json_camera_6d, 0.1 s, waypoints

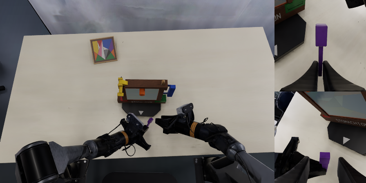R 98 115 773, -77 -15 62, 64 -15 76, 35. L 34 160 829, 63 -15 76, 67 60 -44, 4. Camera 907, -1 -37 -93
{"right": {"position": [0.098, 0.115, 0.773], "rotation": [0.022, -0.976, -0.215, 0.636, -0.153, 0.756], "gripper": 0.035}, "left": {"position": [0.034, 0.160, 0.829], "rotation": [0.389, -0.789, -0.476, 0.673, 0.596, -0.437], "gripper": 0.004}}

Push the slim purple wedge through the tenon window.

{"right": {"position": [0.096, 0.125, 0.777], "rotation": [0.000, -0.983, -0.182, 0.631, -0.141, 0.763], "gripper": 0.036}, "left": {"position": [0.037, 0.155, 0.821], "rotation": [0.372, -0.782, -0.500, 0.669, 0.599, -0.440], "gripper": 0.000}}
